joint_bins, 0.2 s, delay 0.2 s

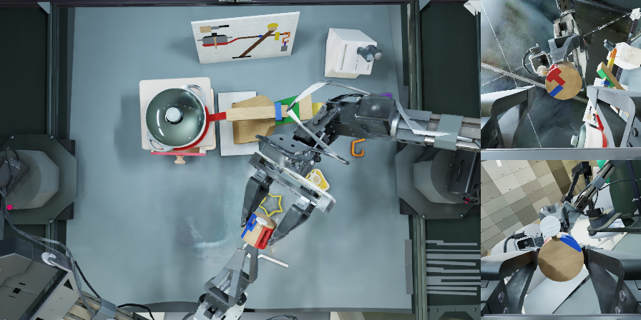R joints -17 4 32 102 75 -100, -87 -34 273, -82 58 1, 50 72 -47, 46. L joints -39 38 -12 96 105 -40, -120 -15 267, 86 -46 21, 6 -33 -94, 60. Camera 0 2 848, 5 -1 -100, -1 -100 1

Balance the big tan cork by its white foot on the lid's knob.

128 128 128 128 128 128 8 130 127 129 129 126 128 255
